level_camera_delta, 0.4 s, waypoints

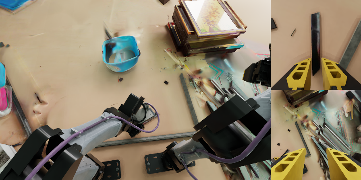R 402 405 269, 12 89 43, 96 1 -29, 45. L 13 669 190, 35 92 17, 52 -4 -85, 20. Camera 687, 0 87 49, 100 0 0

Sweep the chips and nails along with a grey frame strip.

R500500500500500500499 L488500534502500504480
